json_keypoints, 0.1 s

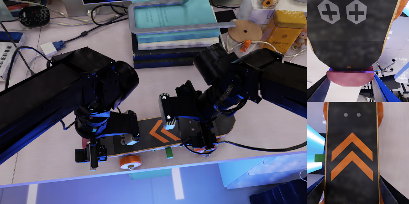R 298 -72 73, -3 49 -87, 100 8 1, 80. L 279 146 91, -1 30 -95, -100 -8 -1, 62. Camera 77 17 605, 49 -5 -87, -11 -99 0
{"right": {"points": [302.1, -131.3, 177.4, 248.3, -76.3, 72.7, 348.0, -67.9, 73.6]}, "left": {"points": [280.3, 109.9, 205.4, 238.1, 143.2, 90.7, 319.5, 149.6, 91.6]}}

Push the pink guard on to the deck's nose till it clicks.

{"right": {"points": [302.3, -131.8, 177.4, 268.8, -75.1, 72.9, 327.7, -70.1, 73.4]}, "left": {"points": [280.2, 106.6, 206.1, 258.7, 138.3, 90.7, 298.8, 141.4, 91.1]}}
